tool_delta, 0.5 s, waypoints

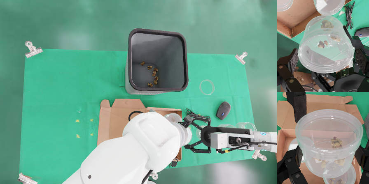R 308 664 -39, -77 64 7, 2 -8 100, 79. L 302 631 -42, 53 85 -4, 51 -28 81, 92. Camera 850, 21 96 18, 98 -21 0

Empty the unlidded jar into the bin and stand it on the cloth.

R498500497502490505482 L501500500500513502474
